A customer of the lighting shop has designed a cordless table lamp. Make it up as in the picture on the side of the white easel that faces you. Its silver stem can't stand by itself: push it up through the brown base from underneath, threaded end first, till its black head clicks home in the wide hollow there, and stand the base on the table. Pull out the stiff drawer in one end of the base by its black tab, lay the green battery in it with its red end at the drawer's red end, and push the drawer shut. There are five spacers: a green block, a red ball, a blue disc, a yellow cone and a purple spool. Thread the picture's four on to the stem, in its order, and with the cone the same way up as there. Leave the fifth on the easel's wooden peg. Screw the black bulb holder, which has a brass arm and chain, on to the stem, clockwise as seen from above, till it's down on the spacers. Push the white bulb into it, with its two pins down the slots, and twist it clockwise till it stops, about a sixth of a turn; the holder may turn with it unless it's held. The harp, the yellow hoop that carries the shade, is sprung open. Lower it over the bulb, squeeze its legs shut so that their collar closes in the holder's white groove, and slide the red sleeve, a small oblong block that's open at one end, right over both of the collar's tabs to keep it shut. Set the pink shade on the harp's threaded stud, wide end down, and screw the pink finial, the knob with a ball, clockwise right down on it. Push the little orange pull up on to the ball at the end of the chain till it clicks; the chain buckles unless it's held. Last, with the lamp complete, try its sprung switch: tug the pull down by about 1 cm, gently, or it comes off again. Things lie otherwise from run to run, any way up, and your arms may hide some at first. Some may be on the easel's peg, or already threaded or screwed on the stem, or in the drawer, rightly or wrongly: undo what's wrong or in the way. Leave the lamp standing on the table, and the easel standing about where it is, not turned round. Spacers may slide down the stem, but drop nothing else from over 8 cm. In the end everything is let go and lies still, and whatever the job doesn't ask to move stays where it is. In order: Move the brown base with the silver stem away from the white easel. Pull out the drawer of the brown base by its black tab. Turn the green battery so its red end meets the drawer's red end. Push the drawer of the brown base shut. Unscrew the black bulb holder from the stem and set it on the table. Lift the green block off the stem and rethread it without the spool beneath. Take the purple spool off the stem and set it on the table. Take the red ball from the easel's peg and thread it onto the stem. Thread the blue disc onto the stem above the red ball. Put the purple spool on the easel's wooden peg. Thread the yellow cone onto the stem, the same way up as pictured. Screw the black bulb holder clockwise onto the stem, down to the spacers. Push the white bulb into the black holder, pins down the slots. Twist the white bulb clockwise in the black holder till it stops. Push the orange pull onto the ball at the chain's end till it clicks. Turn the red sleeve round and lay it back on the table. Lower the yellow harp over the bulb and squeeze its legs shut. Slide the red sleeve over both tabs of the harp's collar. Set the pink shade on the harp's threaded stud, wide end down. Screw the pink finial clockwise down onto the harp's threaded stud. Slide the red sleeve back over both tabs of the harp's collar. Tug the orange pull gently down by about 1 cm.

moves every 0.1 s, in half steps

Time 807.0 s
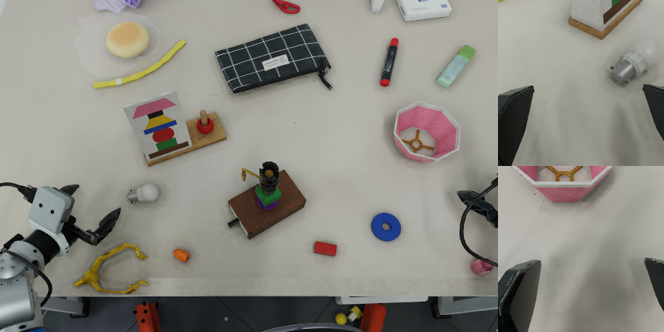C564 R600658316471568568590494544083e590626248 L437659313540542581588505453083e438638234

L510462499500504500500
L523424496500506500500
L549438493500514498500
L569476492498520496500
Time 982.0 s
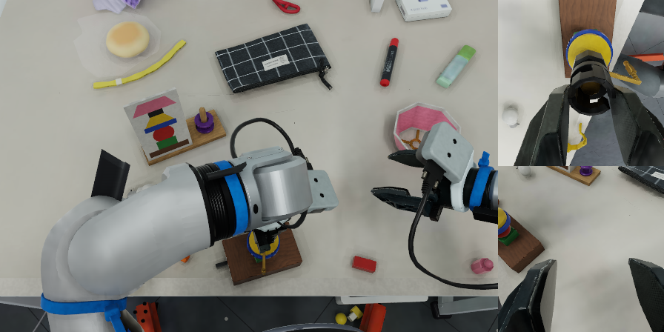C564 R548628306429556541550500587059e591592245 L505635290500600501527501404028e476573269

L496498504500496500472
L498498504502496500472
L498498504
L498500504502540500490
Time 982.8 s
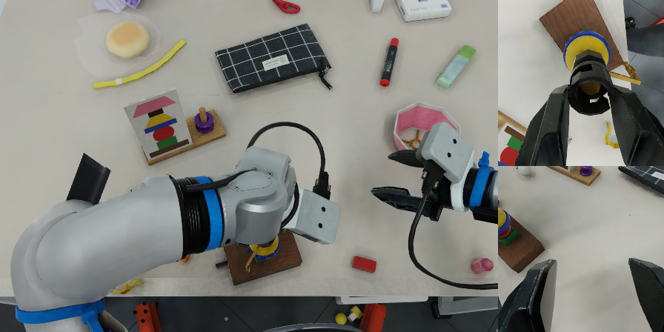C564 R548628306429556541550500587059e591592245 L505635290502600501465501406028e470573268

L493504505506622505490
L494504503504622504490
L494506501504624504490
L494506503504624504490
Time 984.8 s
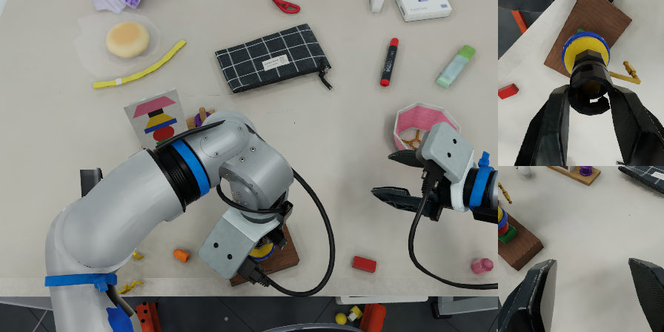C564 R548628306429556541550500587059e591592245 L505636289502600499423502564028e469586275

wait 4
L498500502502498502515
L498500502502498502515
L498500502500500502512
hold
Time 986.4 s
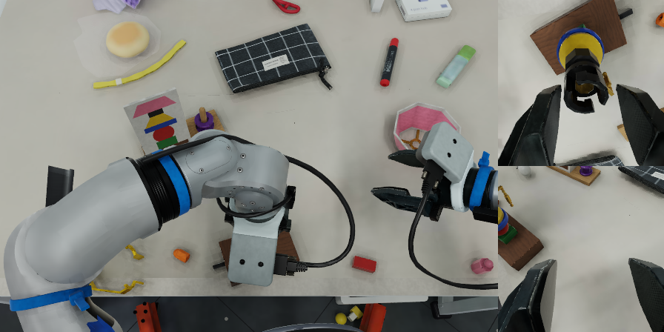C564 R548628306429556541550500587059e591592245 L504635290500600502400500505041e465579271

L498504496496376498500
L496504498496376498500
L494504501498374498500
L492502501498374498500
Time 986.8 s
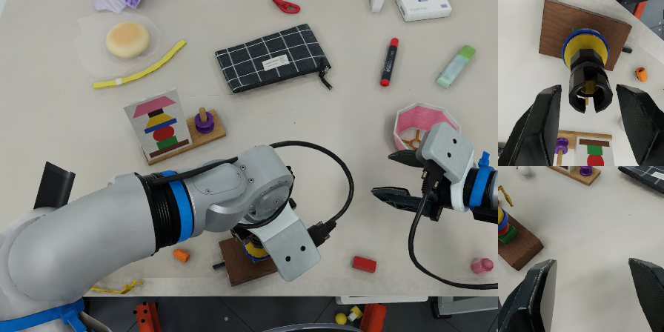C564 R548628306429556541550500587059e591592245 L504635290501600501422502438041e466574268

L492502501498374498500
L492502501498374498500
L492502501500374500500
L494498501500376500500
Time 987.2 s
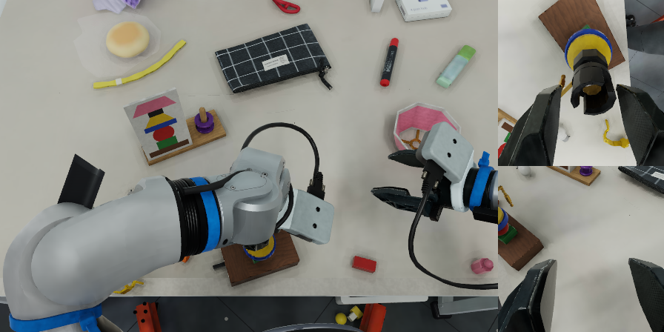C564 R548628306429556541550500587059e591592245 L503635290501600502484502401041e471572267

L492494499500376500500
L494494499498418500460
L495498493496462500460
L498500502502492500472
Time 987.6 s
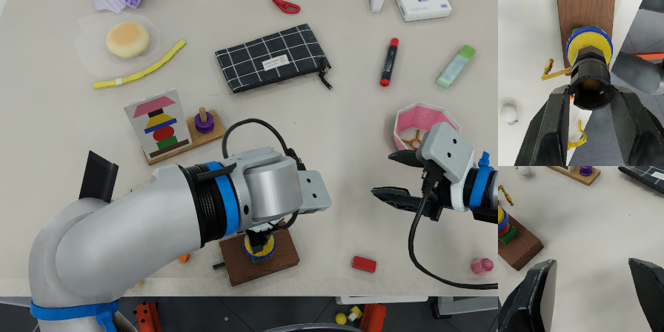C564 R548628306429556541550500587059e591592245 L502635289500600501528501404028e474573268

L500500504502498500472
L498500504502498500472
L498500504502540500490
L500502504502582500490
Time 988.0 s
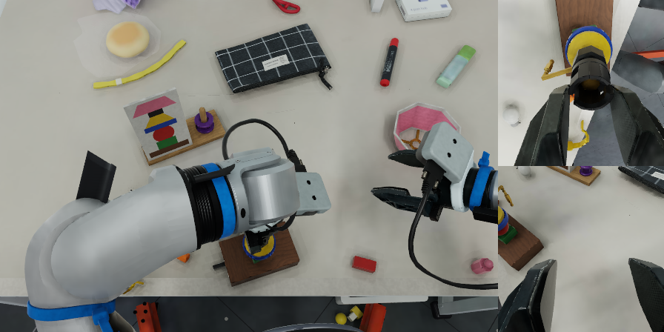C564 R548628306429556541550500587059e591592245 L502635289501600501517501402028e472573268

L499504506504616502490
L501504506506624503490
L498506504504624504490
L498506502504624504490
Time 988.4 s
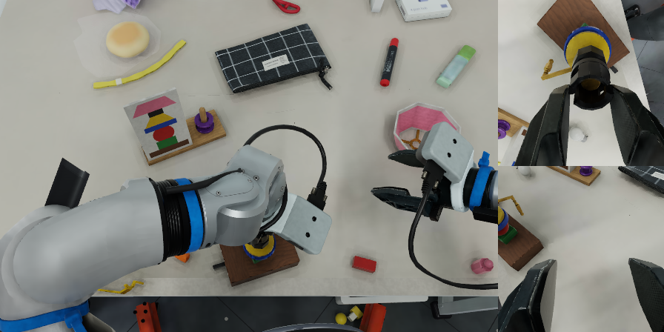C564 R548628306429556541550500587059e591592245 L503635290502600502458502409028e467573267

L498508500502626504490
L496508498502626504490
L496508498501626506490
L497510494499626506490
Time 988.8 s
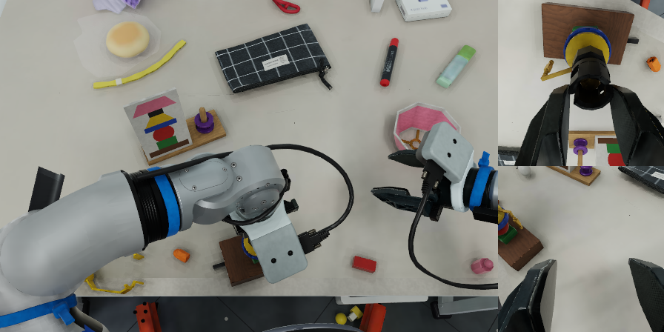C564 R548628306429556541550500587059e591592245 L504635291504600502405505469028e463577269

L495512493499626506490
L492512495501626508490
L488514497501626508490
L486514498501624508490
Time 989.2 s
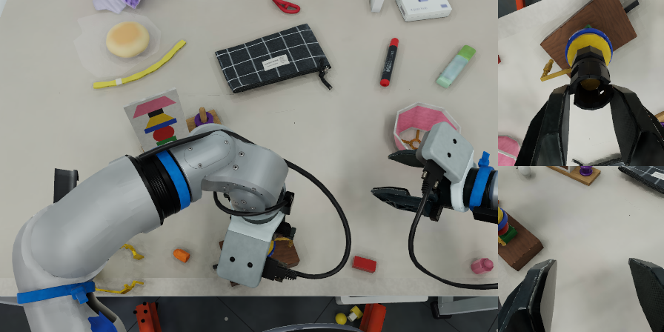C564 R548628306429556541550500587059e591592245 L506635289505600500409505541028e465583273

L482510500501582508490
L482504500501540508490
L482506502501510508490
L488506503501504506490
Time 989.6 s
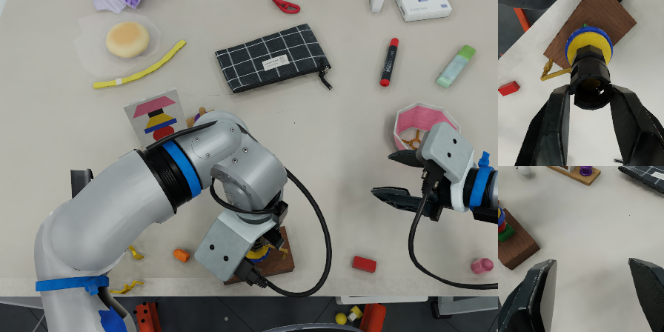C564 R548628306429556541550500587059e591592245 L504635289504600499422504563028e467585274

L490506503501502506490
L490506503501502506490
L490506503
L490506503
L490506503
L490506503
L492506503502500504515
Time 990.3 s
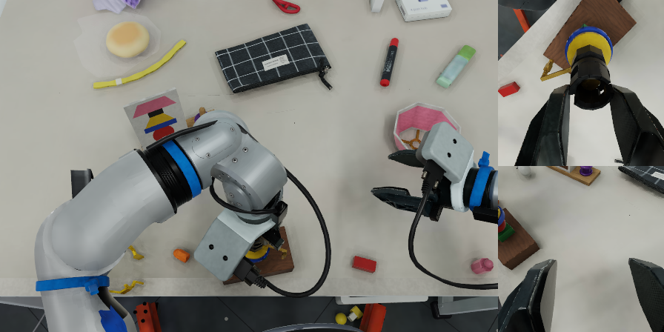C564 R548628306429556541550500587059e591592245 L504635289504600499423503563028e467585274

L492506503502500504515
L492506503502500504513
hold
hold
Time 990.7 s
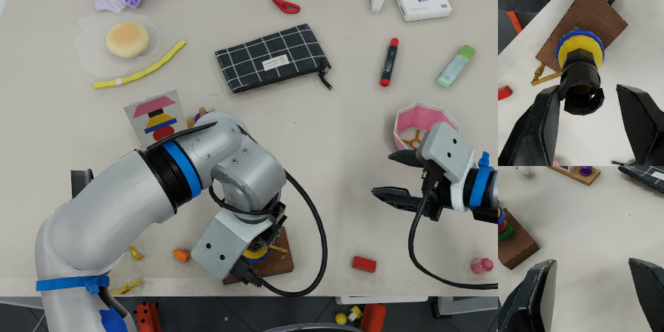C564 R548628306429556541550500587059e591592245 L503636290500600500423500563042e467585274

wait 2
L500498498498458498500
L500498498498416498500
L500498498498386498500
L500500496496378498500
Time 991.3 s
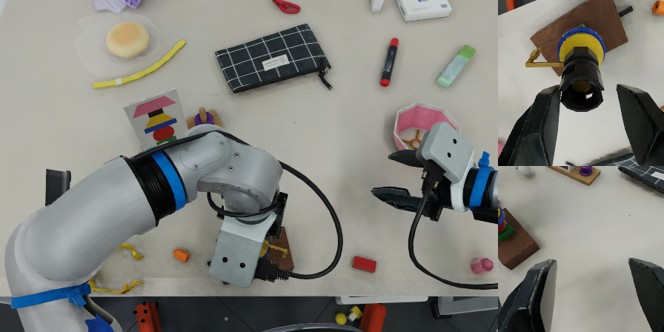C564 R548628306429556541550500587059e591592245 L502636290501600501403501523042e464581271

L500502496496378498500
L498502496496376498500
L498502498498376500500
L496500500498374498500
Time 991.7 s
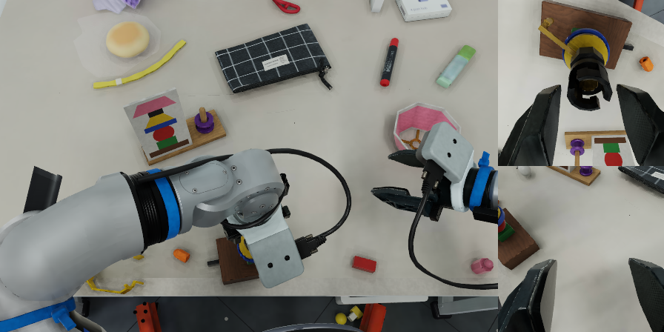C564 R548628306429556541550500587059e591592245 L502635289501600502412502453042e463575268

L494500501498374498500
L494500499498376498500
L492500499498376500500
L492498499498376500500
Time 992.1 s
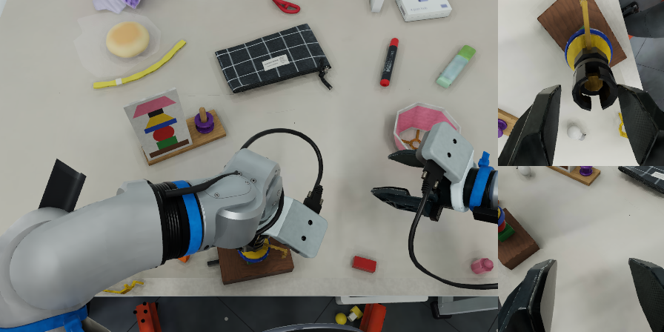C564 R548628306429556541550500587059e591592245 L501636289501600501466502406042e468572266

L496496500498376498500
L496494500500376498500
L496494496498418500460
L496494496498462502460
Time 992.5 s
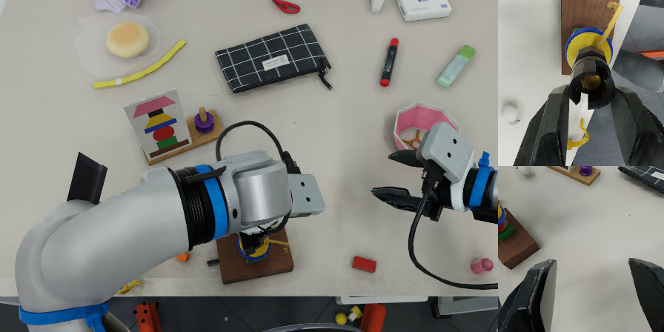C564 R548628306429556541550500587059e591592245 L501635289500600501526501403028e472572268

L500496502502492500471
L502496502502498500473
L504496504502498500473
L504496504502498498473
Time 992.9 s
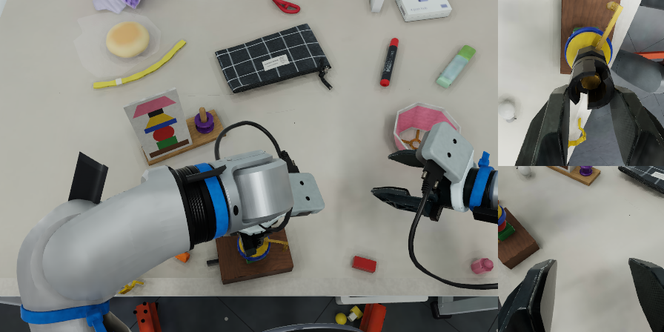C564 R548628306429556541550500587059e591592245 L501635289500600501528501404028e472572268

L504498504502540500490
L504500504502584500490
L501500506504616500490
L502502502504624502490
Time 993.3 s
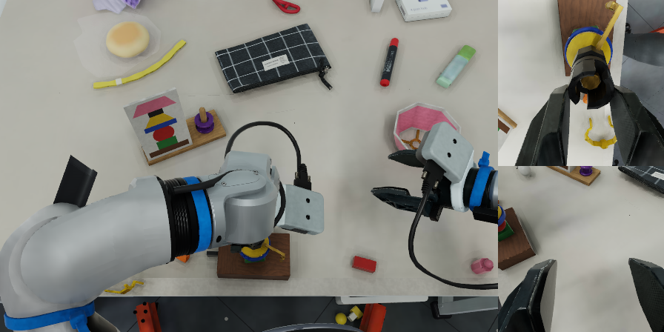C564 R548628306429556541550500587059e591592245 L501635289501600501484502401028e468573267

L502504502504626502490
L502504502504626504490
L500504496500626504490
L499506494499626506490
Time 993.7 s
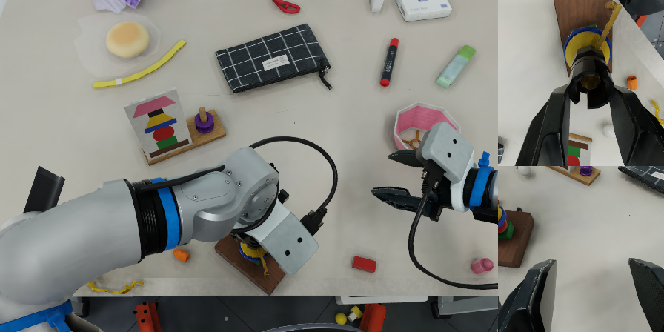C564 R548628306429556541550500587059e591592245 L502636290504600502423504437027e462575267

L496506496499626506490
L496508496501628508490
L492508495503628508490
L492508499503626506490
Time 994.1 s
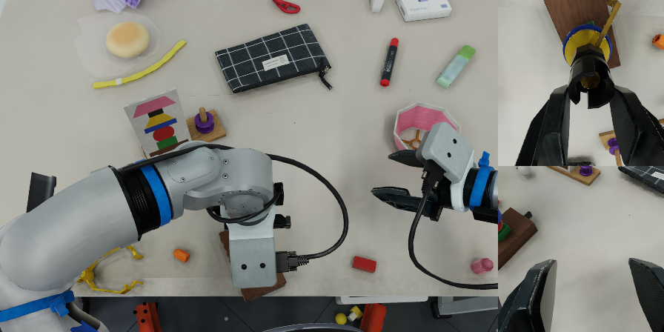C564 R548628306429556541550500587059e591592245 L502636289504600500400504504028e461580270

L492510499503626506490
L492510499501626506490
L490506499501584506490
L490500499499542506490
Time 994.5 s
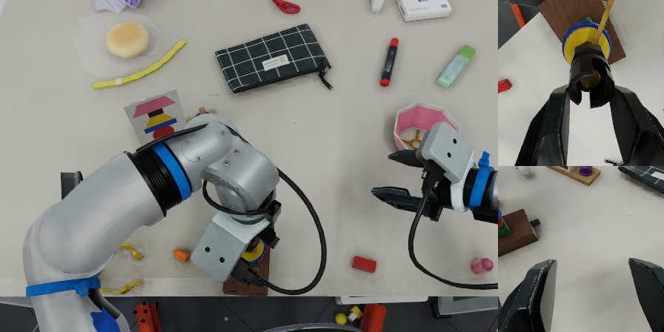C564 R548628306429556541550500587059e591592245 L502636289504600500420503560028e465585274

L490502497499514506490
L494502497499506506490
L494502497
L494502499
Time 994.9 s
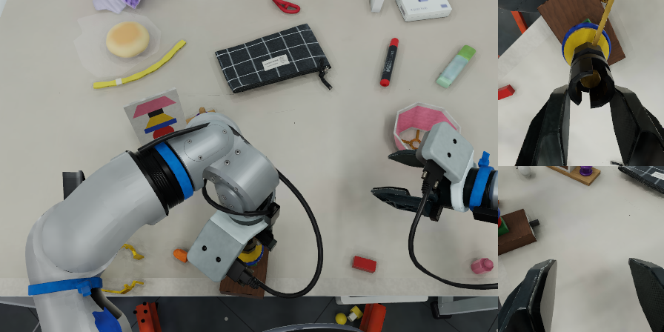C564 R548628306429556541550500587059e591592245 L502636289503600499422502562027e465585274

L496502500
L496502500
L496502500
L494502499
L494502499
L496502500
L496502500
L496502500
L496502500
L496502500
L496502500
L496502500
L496502500500502502519
L496502500500502502519
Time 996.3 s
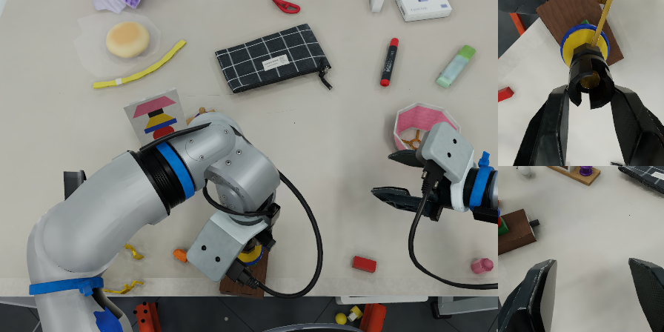C564 R548628306429556541550500587059e591592245 L501636289501600500423501563036e466585274

L498502500500502500516
L504500498
L504498498
L506496499
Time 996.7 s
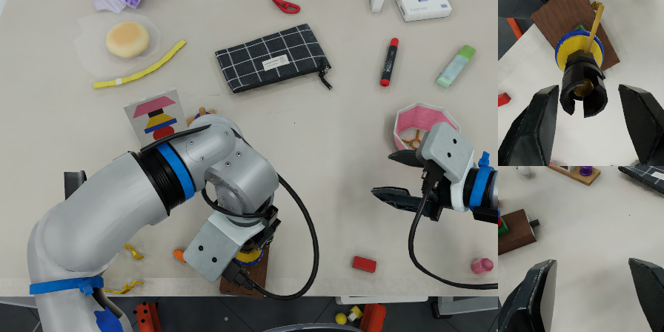C564 R548628306429556541550500587059e591592245 L500637289499600500423499564045e466585274

L508496501
L508496501
L508496501
L508496499
L506496499
L506496501
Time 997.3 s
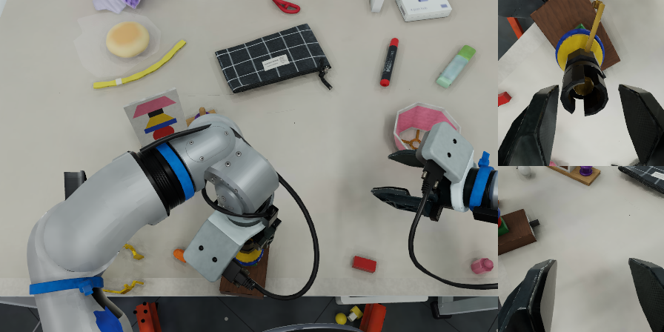C564 R548628306429556541550500587059e591592245 L500637289500600500423500564045e466585274

L504496500
L504496500
L504498500
L504498500
L504496500
L504496500
L504496500
L504496500
L504496500
L504496498
L504496500
L504498500
L504496500
L504498500
L504498500
L504498500
L504498500
L504498498
L504498498
L504498498
L504498500
L504498500
L502496498500460498500
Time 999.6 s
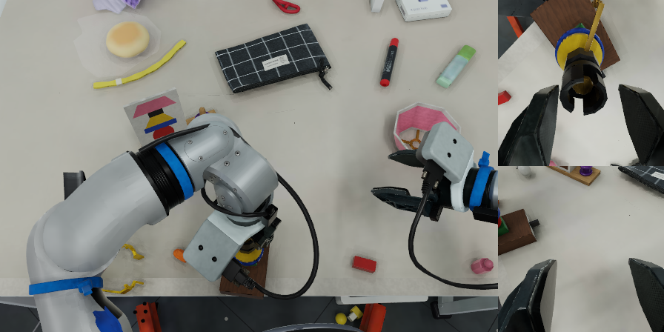C564 R548628306429556541550500587059e591592245 L500636289500600500422500562045e465585274

L502496496498420498500
L501498490496392498500
L501504490494384497500
L501504490496382498500
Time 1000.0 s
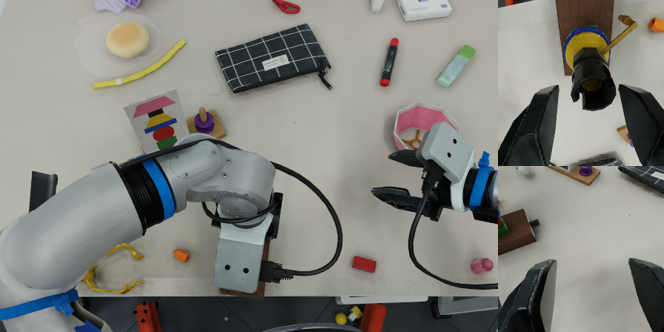C564 R548628306429556541550500587059e591592245 L501635288501600501400501510045e461579270

L499504492496382498500
L497504494496382500500
L496502496496380498500
L494502495496380498500
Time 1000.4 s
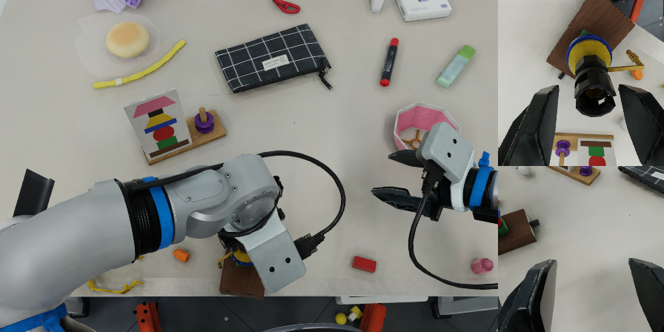C564 R548628306429556541550500587059e591592245 L501635287502600501412502452045e461574266

L494502495498382500500
L492504497498422502500
L492504499500460502500
L496500504500488500460
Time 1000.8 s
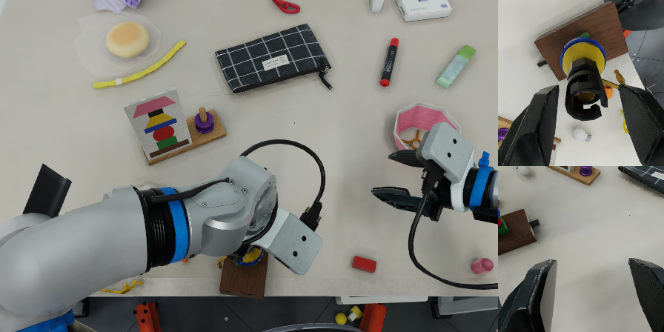C564 R548628306429556541550500587059e591592245 L500635286501600500447501415038e464571265

L500498504502496500460
L500498504502498500468
L500498504502498500472
L500498504502498498473
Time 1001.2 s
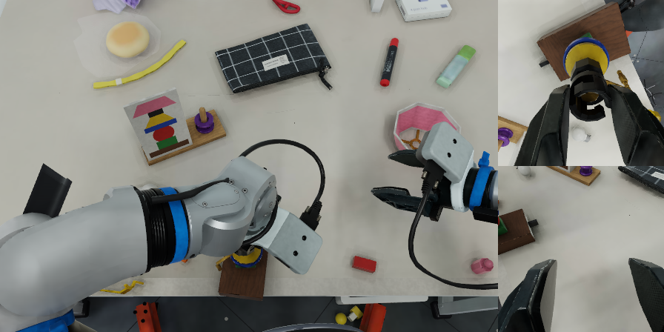C564 R548628306429556541550500587059e591592245 L500636286501600500447500415028e464571265

L500498504502498498473
L501498506502536500490
L503498508502572500490
L505498511504602500490
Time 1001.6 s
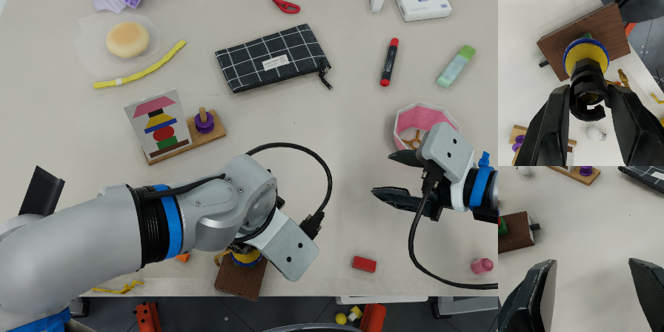C564 R548628306429556541550500587059e591592245 L501636287502600499429500430028e463573266

L505498509504610500490
L507498507504612500490
L505498509504612500490
L505498509504612500490
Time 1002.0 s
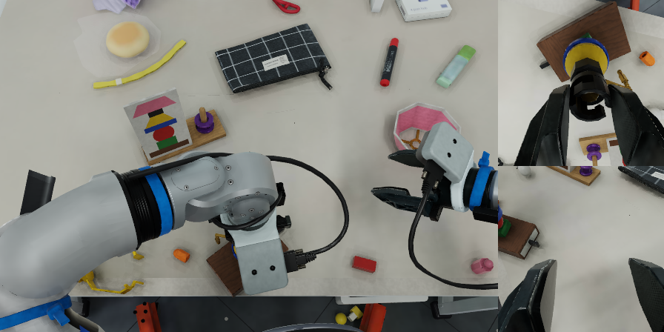C564 R548628306429556541550500587059e591592245 L501636287501600498401500487028e462578269

L507498507504614500490
L508498505502614500490
L506498505502612500490
L502498502500574500490
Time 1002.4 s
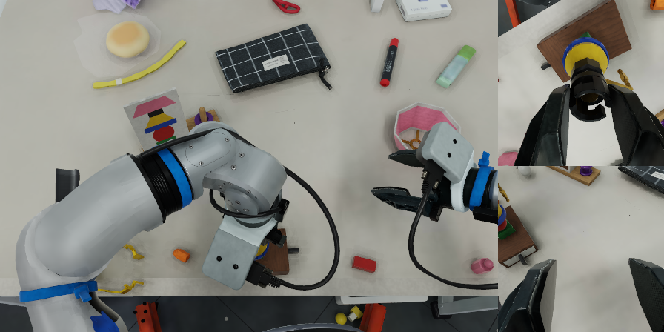C564 R548628306429556541550500587059e591592245 L502636288500600499413500549028e465583273

L500498502500536500490
L500498500500510500490
hold
L504500498500502498518
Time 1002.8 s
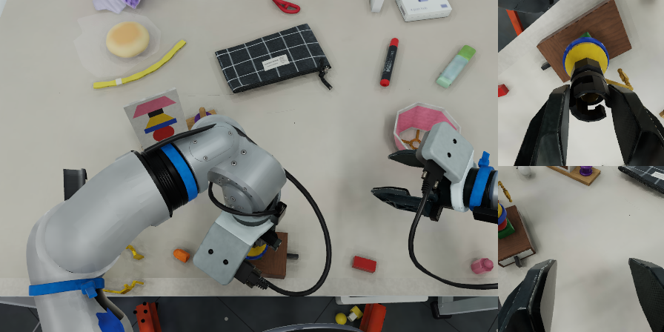C564 R548628306429556541550500587059e591592245 L502636288499600499418500557028e466584274

L504500498500500498518
L504498498500500498516
hold
hold
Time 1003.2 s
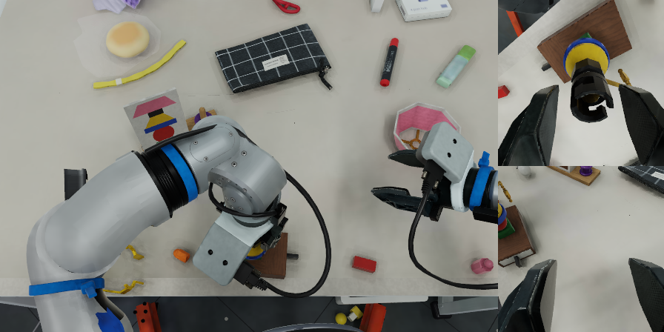C564 R548628306429556541550500587059e591592245 L502636288499600499418500558045e467583273

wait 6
L502466504500492498500
L503432510500484498500
L499448524496462496500
L496486534491446493500
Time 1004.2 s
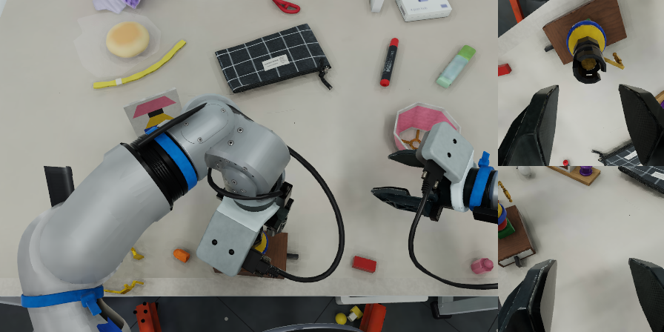C564 R548628306429556541550500587059e591592245 L503627290502600501414501551045e468578271

L487516541489434493506
L477524546490430495506e496506502
L465532544490430497500e490508503
L455536545490428499500
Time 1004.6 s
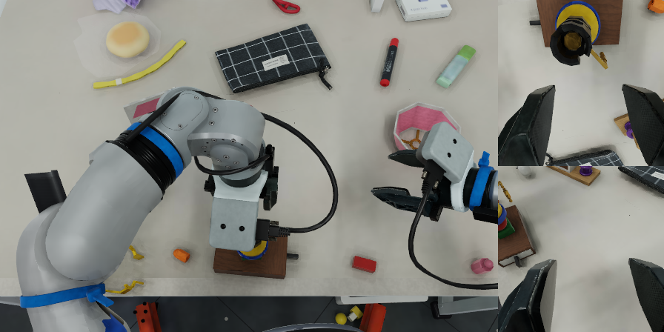C564 R548628306429556541550500587059e591592245 L499631298506600496401506509051e467580272

L449536543490428499500
L445538542490428501500
L441538540490430501500
L440540538490430501500
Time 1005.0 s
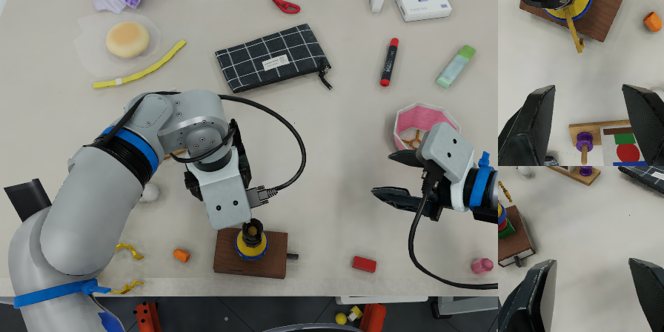C564 R548628306429556541550500587059e591592245 L491637305510599493405507468051e463583273

L438538535490430501500
L438538533490430503500
L438538531492430503500
L436538531492428503500
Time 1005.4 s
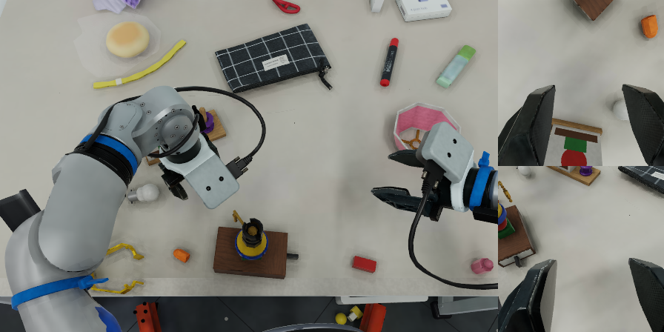C564 R548628306429556541550500587059e591592245 L481644310512599492426503433051e460588273

L434536529494428503500
L435536527493428505500
L433536523493430505500
L433538521493430505500
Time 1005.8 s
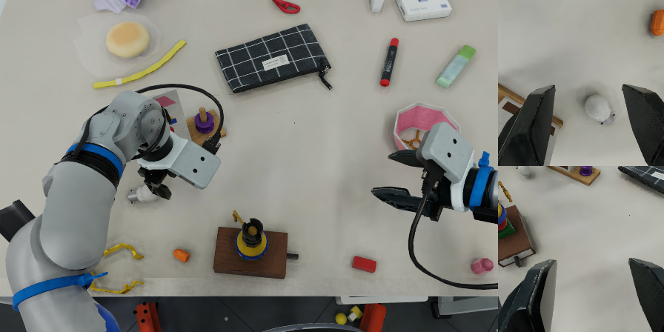C564 R548628306429556541550500587059e591592245 L471650314514599492459499409051e458593274

L431536521495430506500
L432534519497428506500
L432532517497428508500
L432532513497428508500
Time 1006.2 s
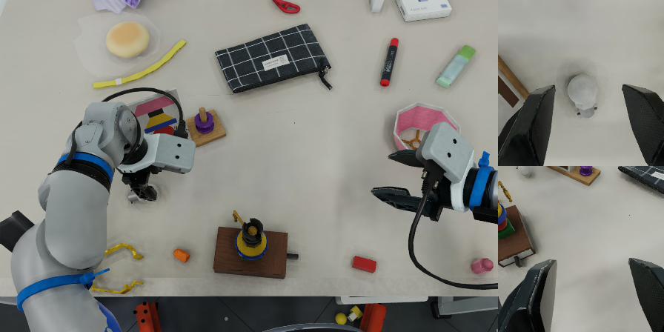C564 R548628306429556541550500587059e591592245 L461656316514599495499495400051e456597274

L451520511499452506500
L473510505500478504500
L488502503502496504500
L492502501
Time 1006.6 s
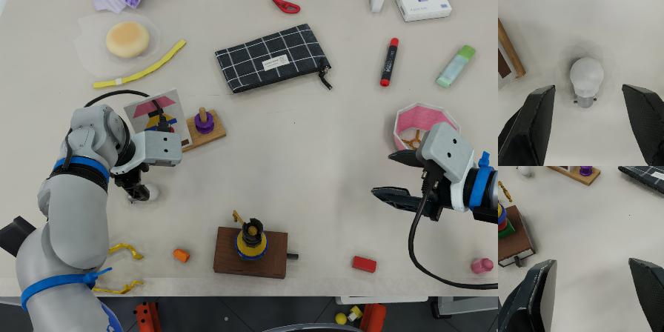C564 R548628306429556541550500587059e591592245 L457658317514599497514495401051e456600274

L492502499
L492500501
L492500501
L490498501
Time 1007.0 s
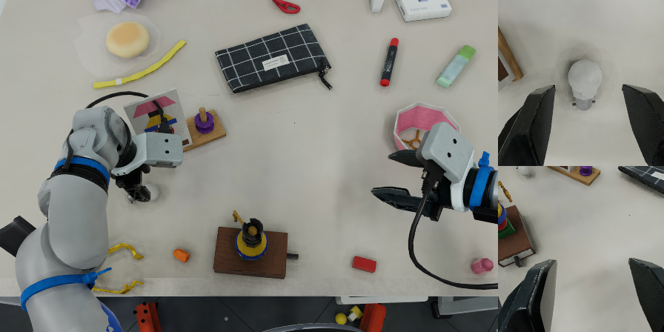C564 R548628306429556541550500587059e591592245 L458659317514599496514494401051e456600274

L490498503
L490498503
L490498503
L492500501
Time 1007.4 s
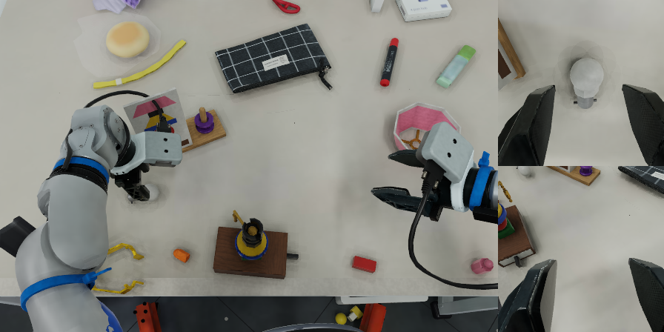C564 R548628306429556541550500587059e591592245 L457658317514599497514495401051e456600274

L492500501
L492500501
L492500501
L492500501
L494500499
L494500499
L492500499
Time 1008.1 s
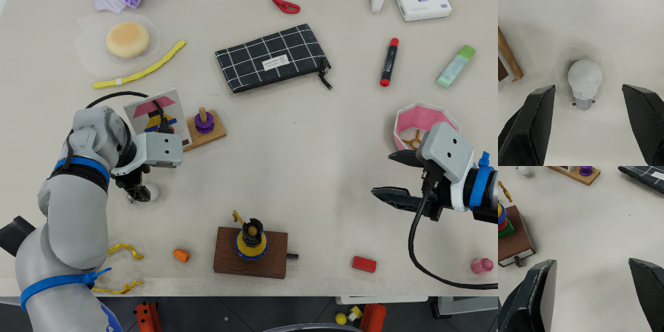C564 R548628306429556541550500587059e591592245 L458659317514599496514494401051e456600274

L490498503
L490498503
L490498501
L492500501
